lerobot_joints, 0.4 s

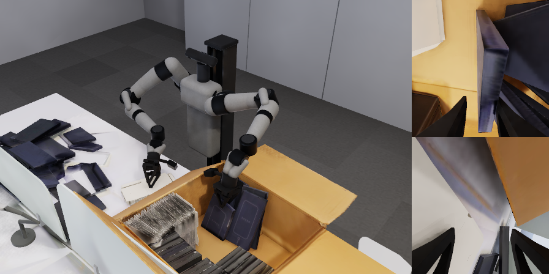R joints -51 27 -79 -117 -37 43 -21, 498 131 61, 67 54 -51, 39 33 86, 58. L joints -14 114 -5 -97 21 -18 -71, 453 517 162, 17 -3 -99, -99 1 -17, 30. Torso joints 437. Base. Camera 1350 1277 1263, -60 -57 -56, -69 72 0
{"right_j1.pos": -50.9, "right_j2.pos": 27.1, "right_j3.pos": -79.2, "right_j4.pos": -116.9, "right_j5.pos": -37.1, "right_j6.pos": 43.5, "right_j7.pos": -21.3, "right_grip.pos": 64, "left_j1.pos": -14.2, "left_j2.pos": 113.8, "left_j3.pos": -5.4, "left_j4.pos": -96.8, "left_j5.pos": 21.3, "left_j6.pos": -18.4, "left_j7.pos": -71.3, "left_grip.pos": 33, "t1.pos": 437.4, "forward.pos": 0.0, "left.pos": 0.0, "turn_left.pos": 0.0}

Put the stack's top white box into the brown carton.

{"right_j1.pos": -50.2, "right_j2.pos": 28.1, "right_j3.pos": -79.2, "right_j4.pos": -117.0, "right_j5.pos": -37.3, "right_j6.pos": 42.7, "right_j7.pos": -20.1, "right_grip.pos": 67, "left_j1.pos": -19.0, "left_j2.pos": 115.3, "left_j3.pos": -5.5, "left_j4.pos": -94.9, "left_j5.pos": 25.9, "left_j6.pos": -21.7, "left_j7.pos": -74.4, "left_grip.pos": 34, "t1.pos": 437.4, "forward.pos": 0.0, "left.pos": 0.0, "turn_left.pos": 0.0}
